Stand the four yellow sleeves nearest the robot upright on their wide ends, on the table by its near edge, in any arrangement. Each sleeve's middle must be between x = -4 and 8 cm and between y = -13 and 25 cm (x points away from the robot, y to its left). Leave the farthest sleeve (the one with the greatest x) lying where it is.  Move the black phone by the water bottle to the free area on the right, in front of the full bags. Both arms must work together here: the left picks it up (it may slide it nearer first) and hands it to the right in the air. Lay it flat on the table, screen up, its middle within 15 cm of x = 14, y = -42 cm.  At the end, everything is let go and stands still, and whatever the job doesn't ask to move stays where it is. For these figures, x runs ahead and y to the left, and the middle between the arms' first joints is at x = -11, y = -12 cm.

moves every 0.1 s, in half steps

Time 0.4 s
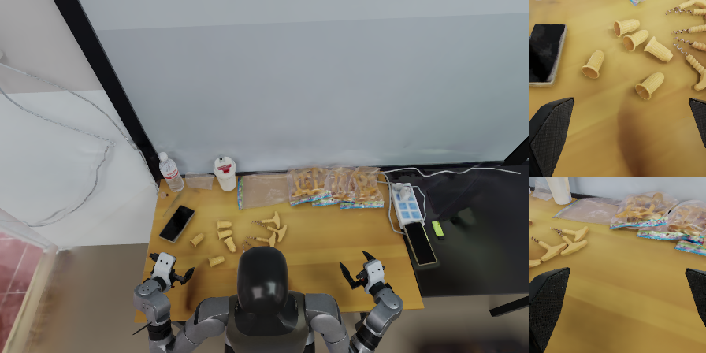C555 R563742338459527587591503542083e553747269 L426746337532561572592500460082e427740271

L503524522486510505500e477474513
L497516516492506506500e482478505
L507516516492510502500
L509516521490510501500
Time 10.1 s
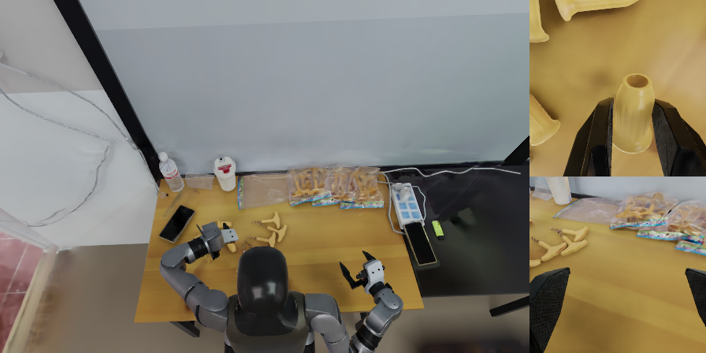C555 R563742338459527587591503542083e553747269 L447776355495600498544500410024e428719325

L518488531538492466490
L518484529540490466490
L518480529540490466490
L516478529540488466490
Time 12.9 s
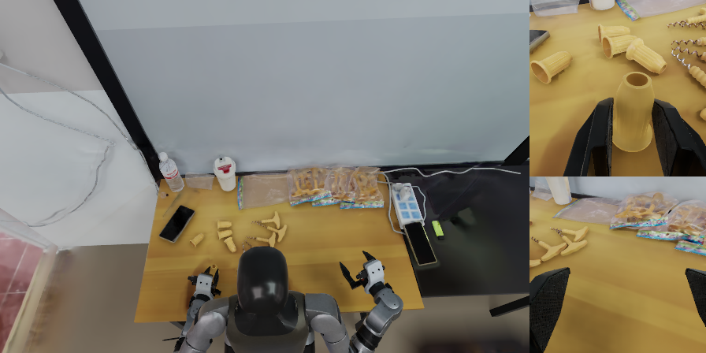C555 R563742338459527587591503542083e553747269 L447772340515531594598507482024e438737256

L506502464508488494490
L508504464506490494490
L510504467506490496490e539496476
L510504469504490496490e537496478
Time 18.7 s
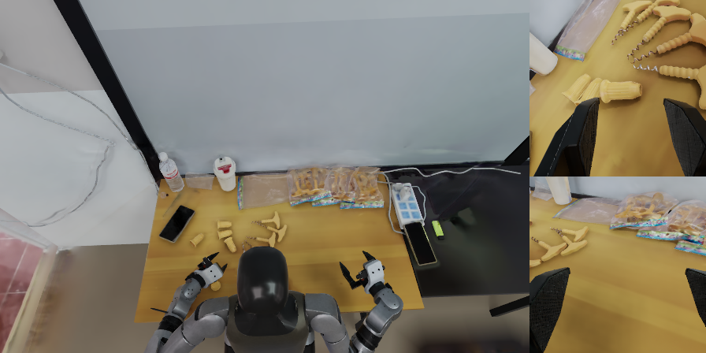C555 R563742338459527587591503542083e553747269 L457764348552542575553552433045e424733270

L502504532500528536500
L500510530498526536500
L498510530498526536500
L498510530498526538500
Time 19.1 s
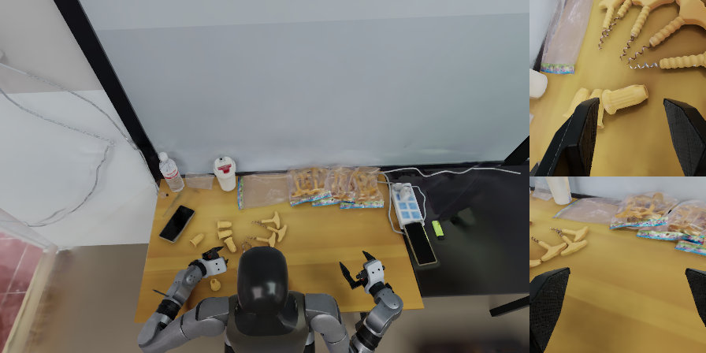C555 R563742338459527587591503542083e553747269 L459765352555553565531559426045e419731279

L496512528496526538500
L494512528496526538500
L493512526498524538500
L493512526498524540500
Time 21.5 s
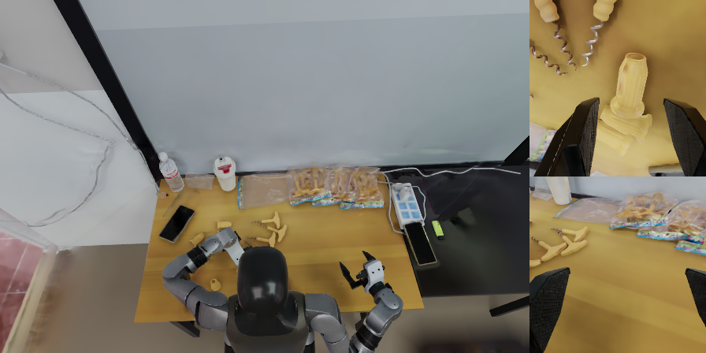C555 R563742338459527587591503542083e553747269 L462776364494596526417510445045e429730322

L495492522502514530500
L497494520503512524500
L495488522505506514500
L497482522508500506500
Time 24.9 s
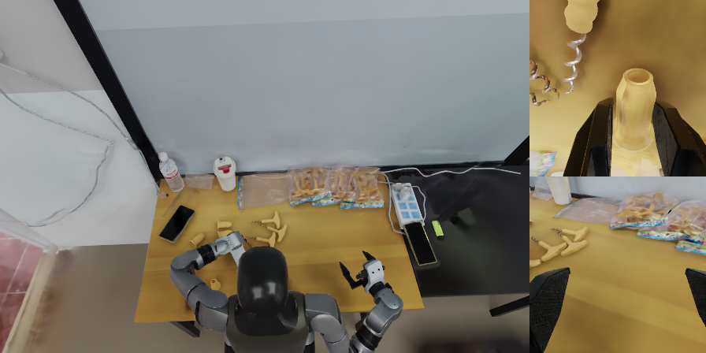C555 R563742338459527587591503542083e553747269 L462785366483594529413500450025e432729326

L498472494
L504444494
L510424499e491450512
L510446497e493460510
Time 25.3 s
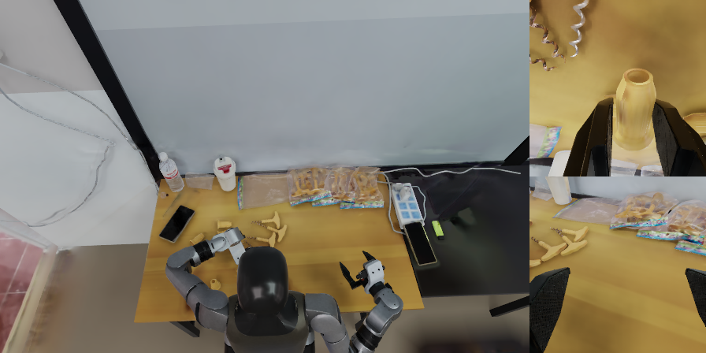C555 R563742338459527587591503542083e553747269 L461775367482593531413500450025e431725326

L509480490494500498490
L507502486494500498490
L506500492
L506498494
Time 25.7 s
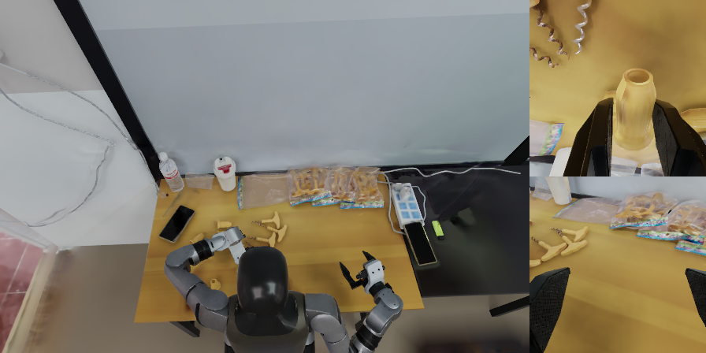C555 R563742338459527587591503542083e553747269 L461775366482594530413499451025e431723327

L504498496
L504498496
hold
hold
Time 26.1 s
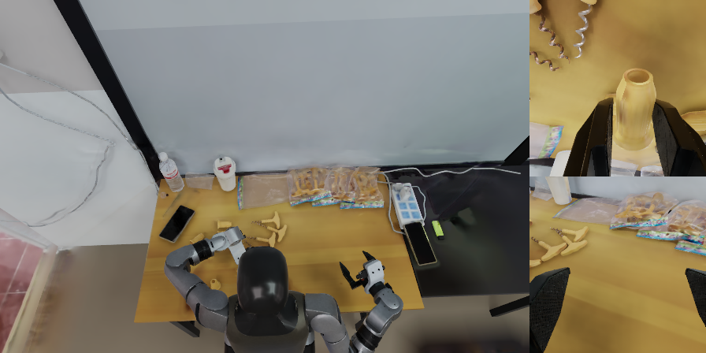C555 R563742338459527587591503542083e553747269 L462775365483594529413499451025e430723326

hold
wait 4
L502500500501494484490
L504500500502486470490
L510500495500482460490
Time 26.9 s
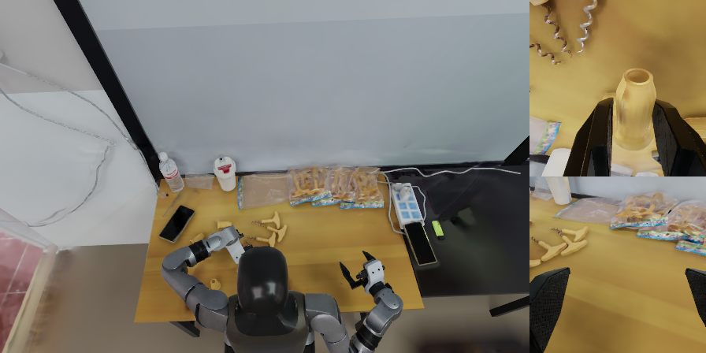C555 R563742338459527587591503542083e553747269 L461774365491595529416508446025e428723324

L516500493501484456490
L519498489503482456490
L521498489503482456490
L525496487503482456490
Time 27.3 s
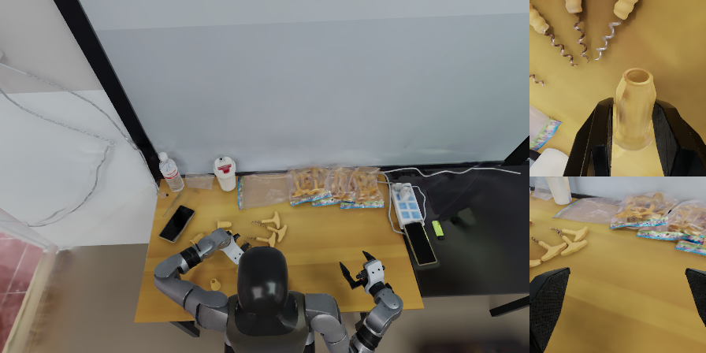C555 R563742338459527587591503542083e553747269 L463775364510595529426527438025e424723319

L523496487501480456490
L523494487501480456490
L521492487503480456490
L521492485503480456490
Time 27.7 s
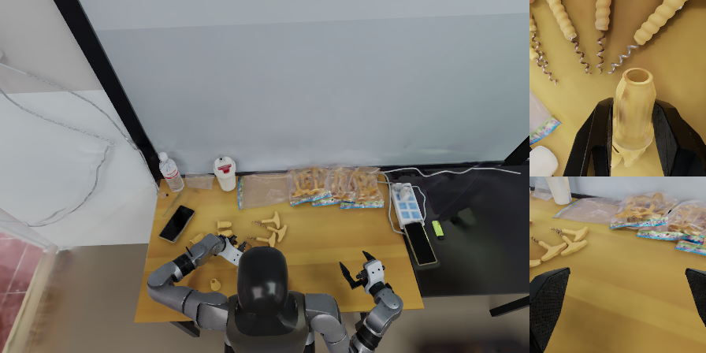C555 R563742338459527587591503542083e553747269 L466774361532589533447546429025e420723312

L521492485503478456490
L521490485501478456490
L519490483500478458490
L519488481500478458490
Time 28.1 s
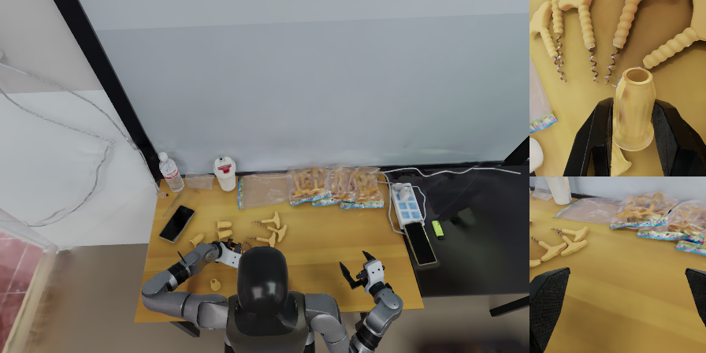C555 R563742338459527587591503542083e553747269 L468773358548578539470557423025e418723306

L519488481500476458490
L517488481500476458490
L517488479500476460490
L515486477500474460490
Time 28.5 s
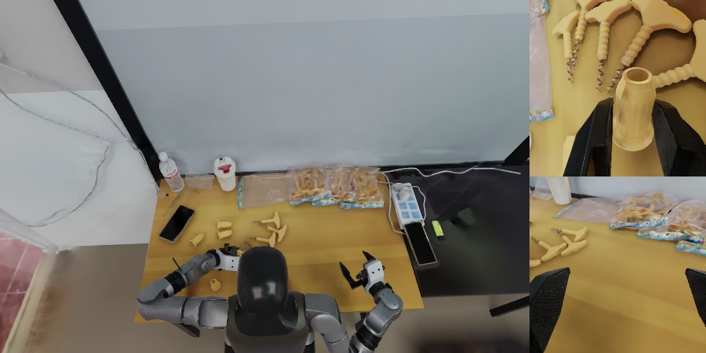C555 R563742338459527587591503542083e553747269 L470772355559565548497561421025e416722300

L513486475500474460490e496506464
L511486475498472460490e496506464
L511482477500472460490
L509480477500472462490
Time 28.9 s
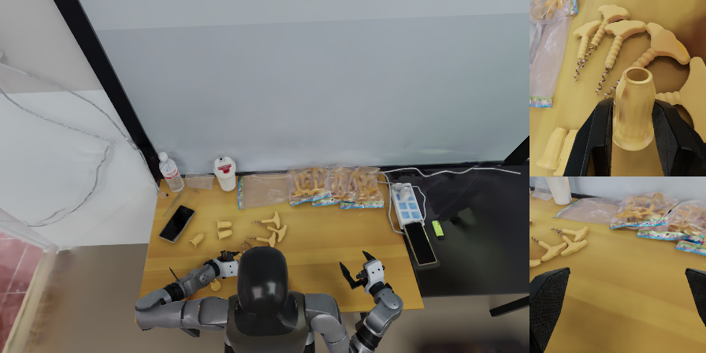C555 R563742338459527587591503542083e553747269 L472770350563551559525559423025e416723294

L506486470498472464490
L504488468496472464490
L504490466496470462490
L502492466494468462490
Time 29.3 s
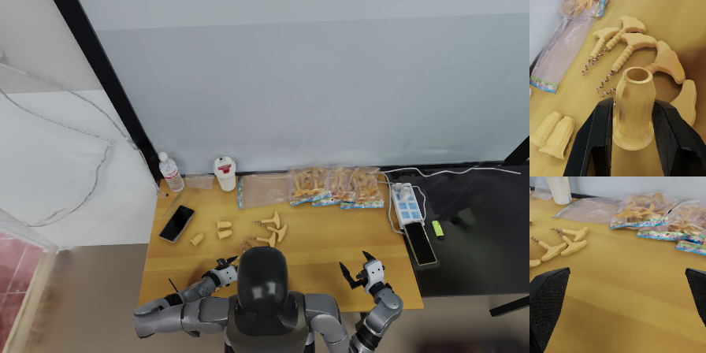C555 R563742338459527587591503542083e553747269 L471768346560538570550551430025e416723289

L498496462492468463490
L494500462492468465490
L492504461492468465490
L490508461492468467490
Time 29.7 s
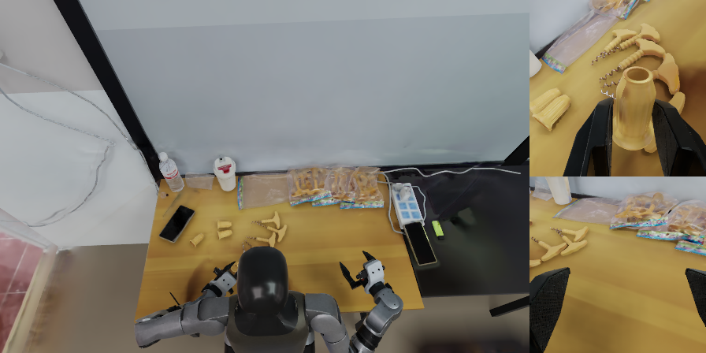C555 R563742338459527587591503542083e553747269 L469768341551528581573536442025e417726283

L488512459492470469490
L496510466493482480490e514516461
L498512466495484482490e516516461
L496510468495482482490
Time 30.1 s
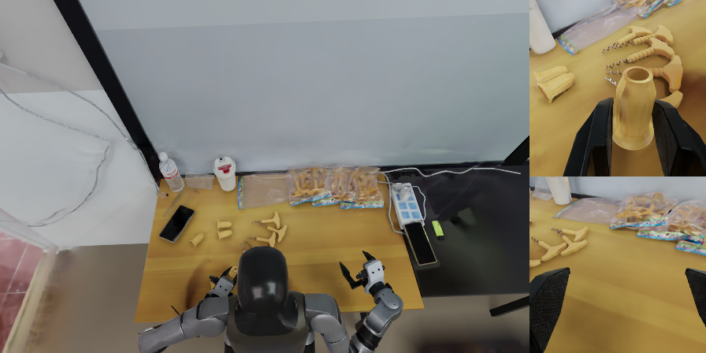C555 R563742338459527587591503542083e553747269 L467769338541523588586523454025e419730277

L496510468495484482490
L498514468495486484490
L500516468495486484490
L502518466493486484490
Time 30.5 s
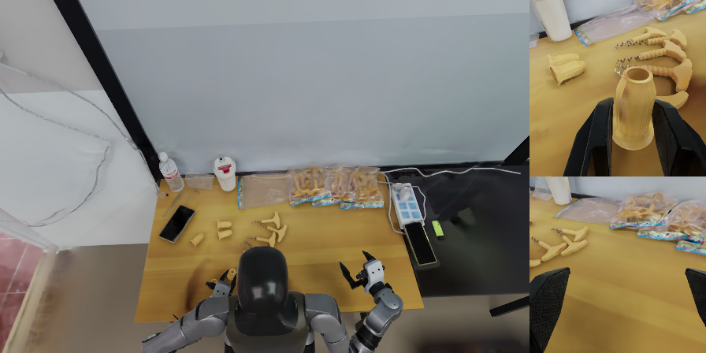C555 R563742338459527587591503542083e553747269 L464770336533520592592515464025e422733274

L502516466493488486490
L506512470495494490490
L508512472494496492490
L510514473494498492490
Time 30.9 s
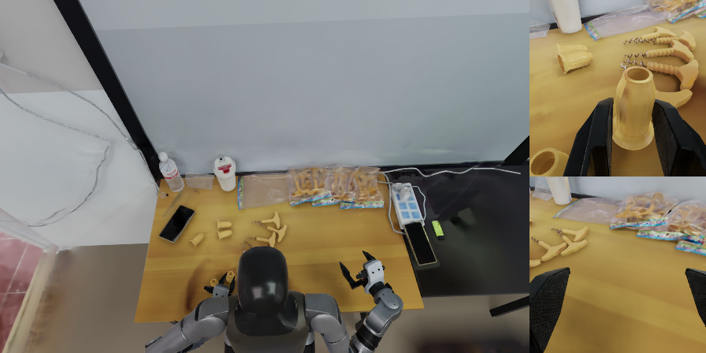C555 R563742338459527587591503542083e553747269 L463772335526519595596508472025e424735271

L510518471492496492490
L510518471492496494490
L512516473492498494490
L512514473494498494490
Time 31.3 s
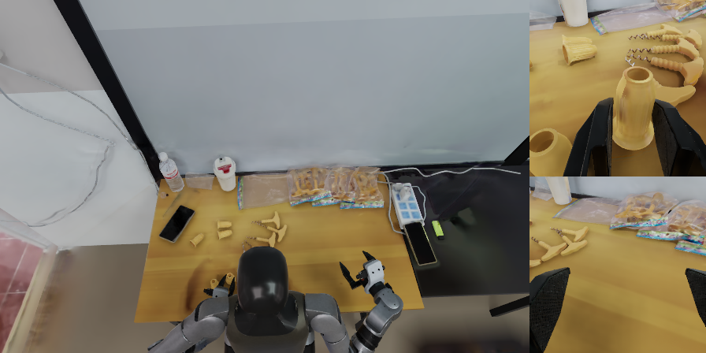C555 R563742338459527587591503542083e553747269 L462774334522519596597505477025e426737270

L512514473494498492490
L512514473494498494490
L514514473494502496490
L515514475494504496490
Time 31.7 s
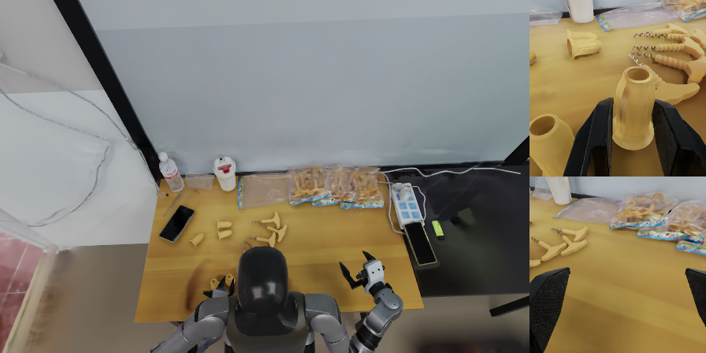C555 R563742338459527587591503542083e553747269 L461775333519519596598503480025e427738269

L515514477494506498490
L517514477494506498490
L517516477494506498490
L517516477494504496490
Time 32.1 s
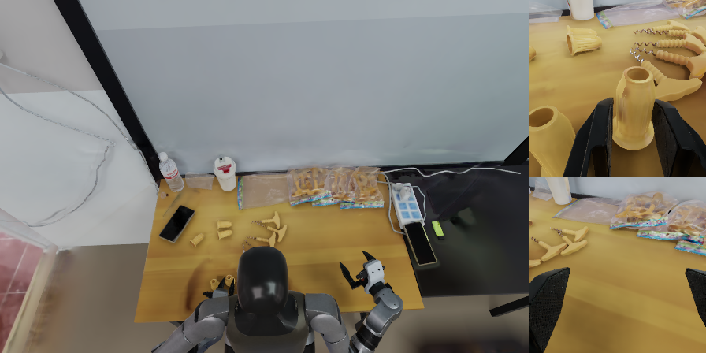C555 R563742338459527587591503542083e553747269 L461777333519519596598503480024e427739269

L517514477494506496490
L517510477494506498490
L515508477494506498490
L515508477494504498490
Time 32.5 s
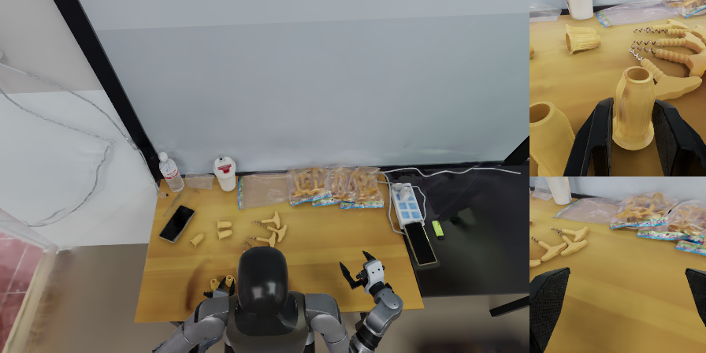C555 R563742338459527587591503542083e553747269 L461777333519519596598503480024e428739269

L515508477494504498490
L515506479494504498490
L515504483496504498522
L511502489498504498522
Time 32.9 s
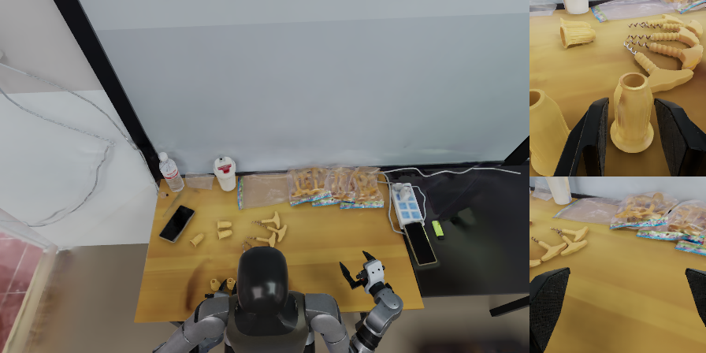C555 R563742338459527587591503542083e553747269 L463778331521521596598502478038e428739269

L506500494500502498514
hold
hold
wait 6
L502460506500504502500
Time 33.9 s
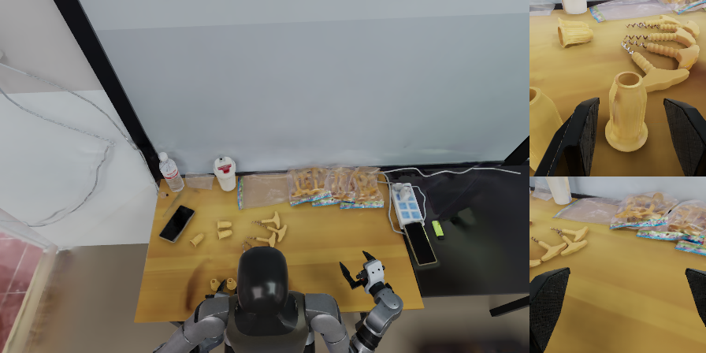C555 R563742338459527587591503542083e553747269 L463778330522521595597502477045e427738269

L505420514498510502500
L504424528498510502500
L502454538498506500500
L494482540494504500500
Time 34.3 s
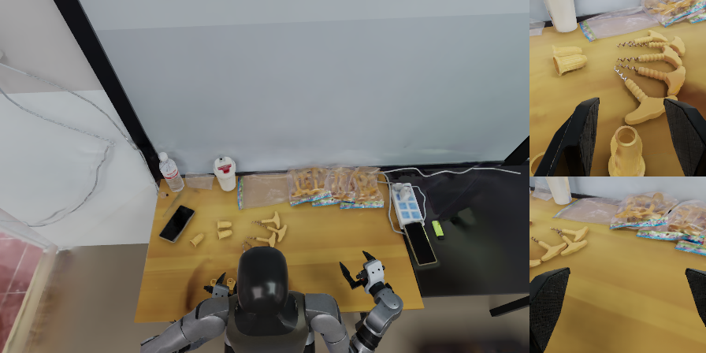C555 R563742338459527587591503542083e553747269 L464767334529522593595505469045e421731272

L492488538494506502500
L490490537494506502500
L492488538494506502500
L492488538494506502500
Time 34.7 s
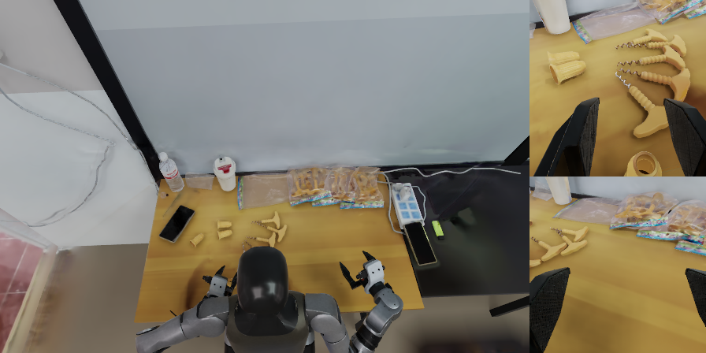C555 R563742338459527587591503542083e553747269 L464766339534526590593506463045e418727277

L492490528e493488512
L490496527494500502500
L488498535494502506500
L488502537490504507500
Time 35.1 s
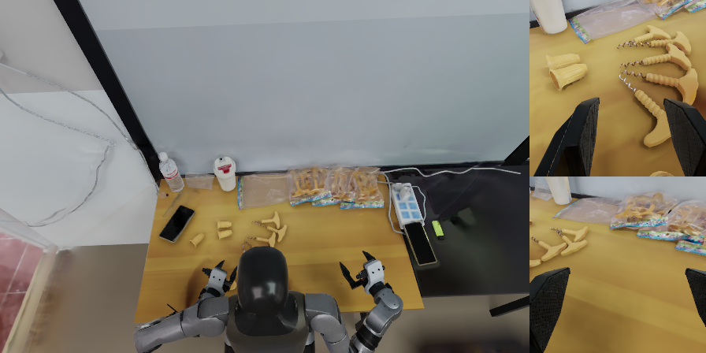C555 R563742338459527587591503542083e553747269 L463766343536531588591508460045e417725280

L488502539490504507500
L488502537490504505500
L486502539492504506500
L488500531494502504500
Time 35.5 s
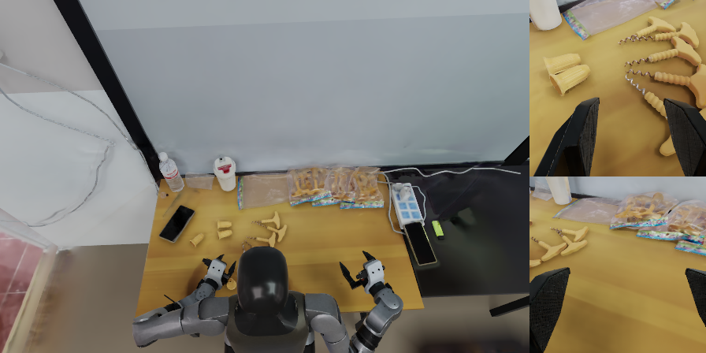C555 R563742338459527587591503542083e553747269 L461767348539537584589510455045e416723285

L484504531492500508500
L482504533489500509500
L480506539489502509500
L480506539487502509500
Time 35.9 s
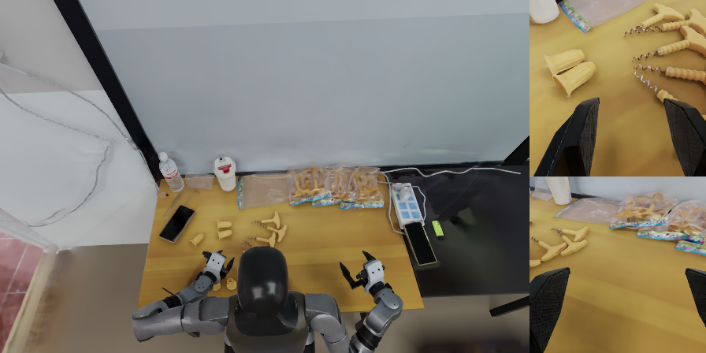C555 R563742338459527587591503542083e553747269 L460768352539543581587512452045e416722288

L480506539487502509500
L482502529492500508500
L480502529490498507500
L478500533489500509500
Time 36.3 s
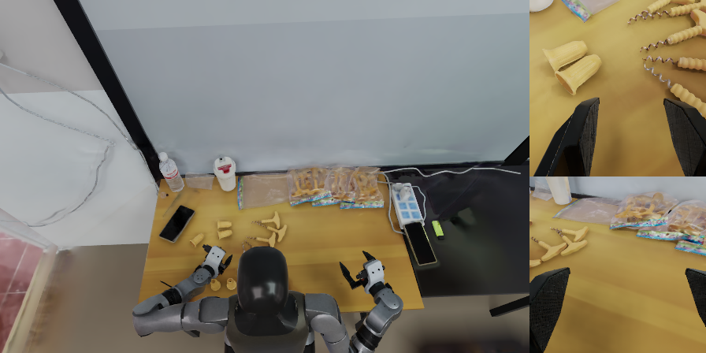C555 R563742338459527587591503542083e553747269 L458771357538553576585513449045e415722291

L476500539487500511500
L474502537485500513500
L478500529489500509500
L476498527487500509500
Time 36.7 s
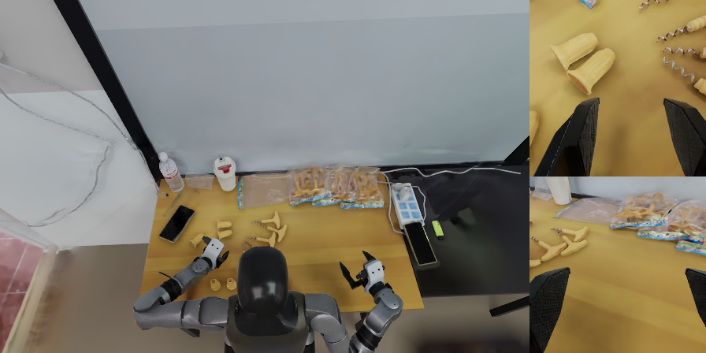C555 R563742338459527587591503542083e553747269 L454773361535562570582515445045e415721295

L474498531485500509500
L472496534483500511500
L472500528483498511500
L470500526481498513500
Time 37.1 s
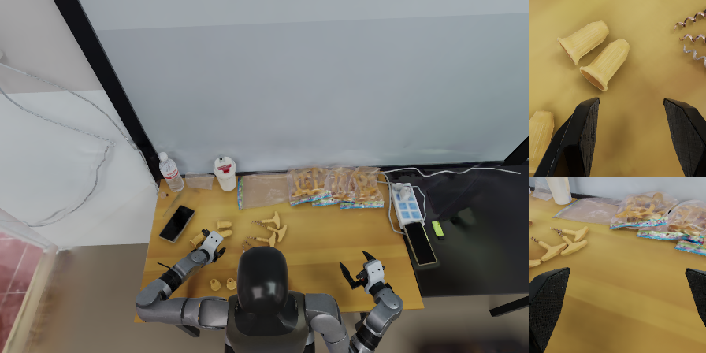C555 R563742338459527587591503542083e553747269 L451774365532571563580516442045e416721300

L470498526481498513500
L466496526479498513500
L471496520483498511500
L469492522483496513500
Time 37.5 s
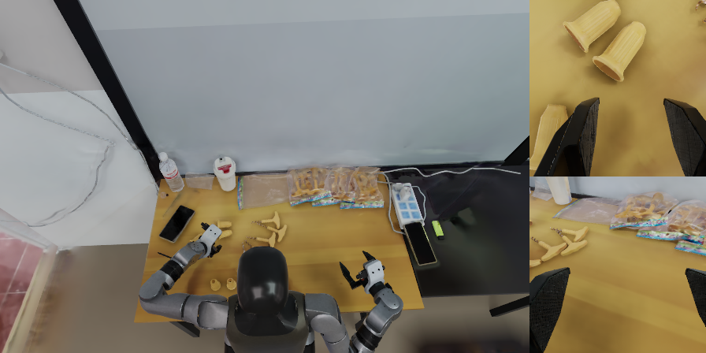C555 R563742338459527587591503542083e553747269 L447775367527580553578514439045e417722305

L466490526483498515500
L460488530483496519500
L467490520489496513500
L467488518487494513500
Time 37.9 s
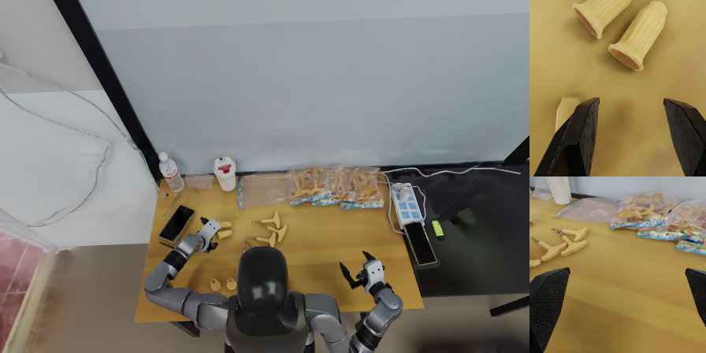C555 R563742338459527587591503542083e553747269 L443776369520588543577513437045e419722311

L469484522487496515500
L464482528485496517500
L471486520491494514500
L471486518491494514500
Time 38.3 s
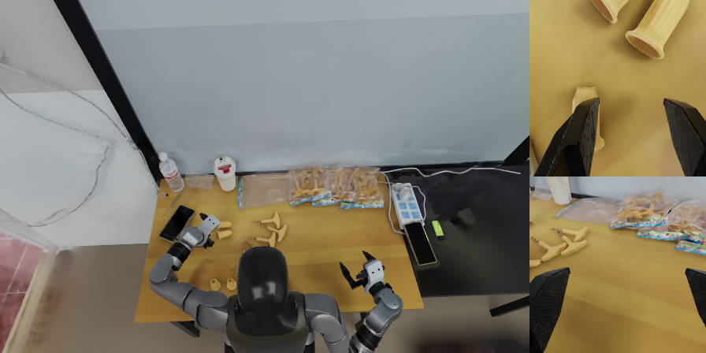C555 R563742338459527587591503542083e553747269 L439777370511594531575512436045e422720317

L475482519491494514500
L475478523491494514500
L473482518491492514500
L479482517496494508500
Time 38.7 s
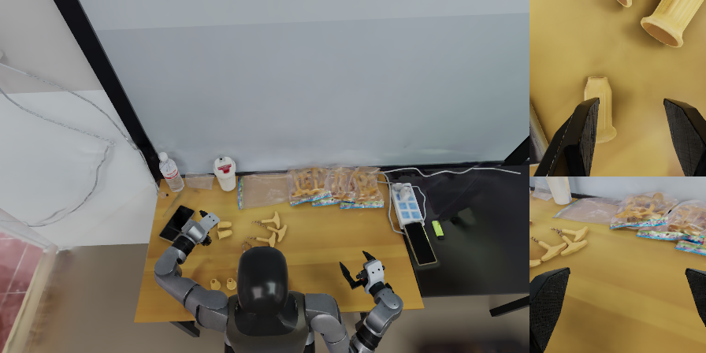C555 R563742338459527587591503542083e553747269 L436777371503597522575513435045e425719322

L481480517498494508500
L483478519498496508500
L485476521497496510500
L485478519497494510500
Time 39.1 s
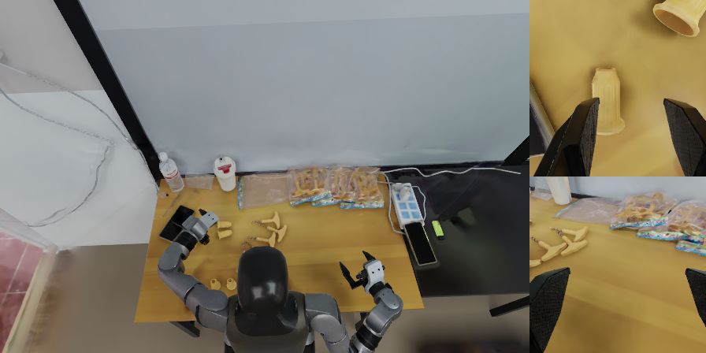C555 R563742338459527587591503542083e553747269 L433777371497599516575513435045e428718325

L485478519498494508500
L485478519498494508500
L487478519500496506500
L489478519502496506500
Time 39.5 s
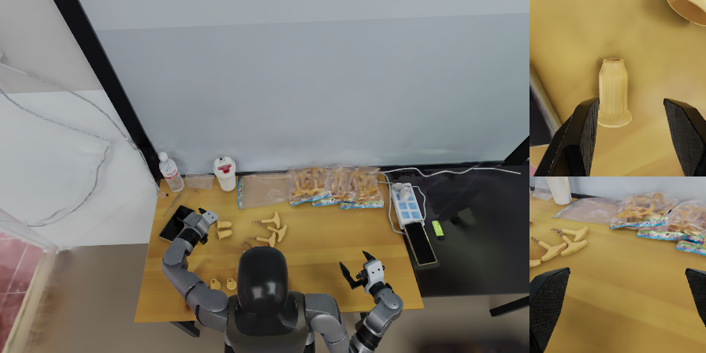C555 R563742338459527587591503542083e553747269 L431777371492599510575513435045e430717327

L489478519502496506500
L491476520502496508500
L489476519500494508500
L489476519500494508500
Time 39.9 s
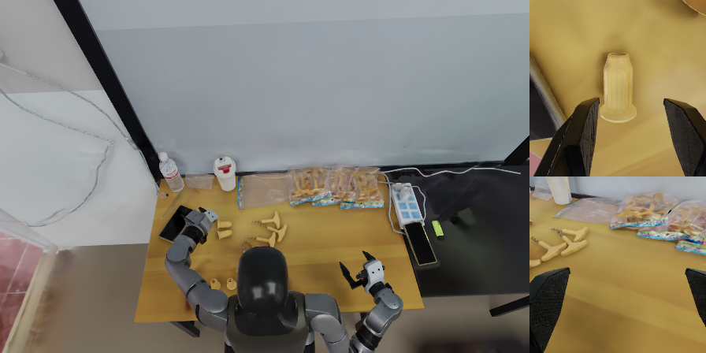C555 R563742338459527587591503542083e553747269 L430777372487599506575513435045e432717330

L487476519500494508500
L487476517500496508500
L489478517502496506500
L493478518506496504500
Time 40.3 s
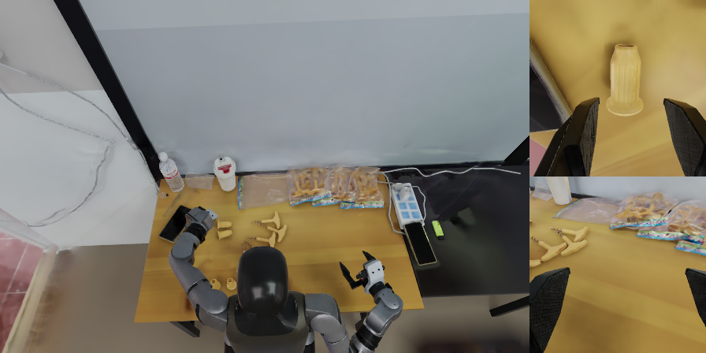C555 R563742338459527587591503542083e553747269 L428777371482598501574514435045e435717332

L497478520508496500500
L501476520508498498500
L501476520508498498500
L503476520508498498500
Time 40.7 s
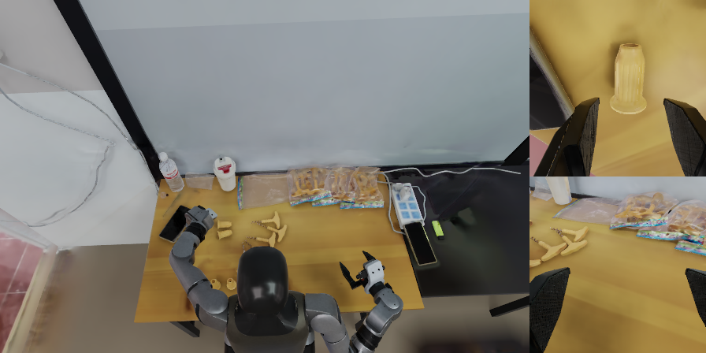C555 R563742338459527587591503542083e553747269 L428775372482598502575515435045e435716332

L501484514506498500500
L502490508
L502494506
L502496504
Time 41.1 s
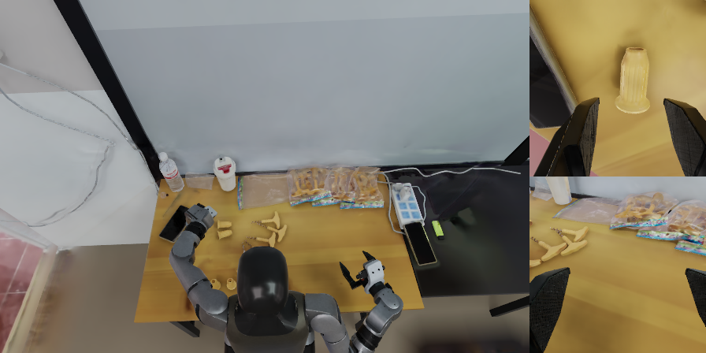C555 R563742338459527587591503542083e553747269 L428774374482598503575516436045e436716332

hold
hold
hold
L500512502
L498524504
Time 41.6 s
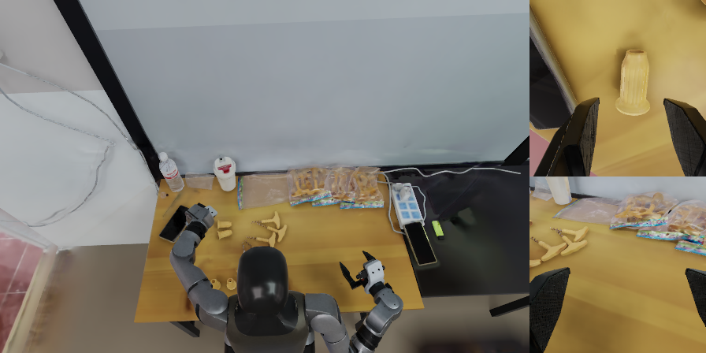C555 R563742338459527587591503542083e553747269 L428775374482598504575516436045e436716332

L496534504
L492532504
L494532502
L494532500
